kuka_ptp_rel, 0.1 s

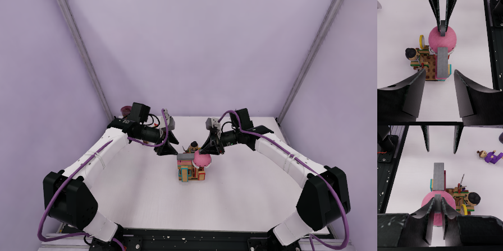R joints 23 90 77 -31 -60 -42, 301 -31 246, -3 94 -33, 100 3 1, 11. L joints -17 88 83 -47 60 49, 304 78 262, 3 -92 -38, -100 -3 0, 50. Camera -126 16 825, 70 2 -71, 2 -100 -1

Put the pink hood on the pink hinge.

R: PTP_REL {A1 -0.05, A2 0.46, A3 -0.14, A4 -0.17, A5 0.06, A6 -0.06}
R: GRIP(0.0)
L: GRIP(50.7)
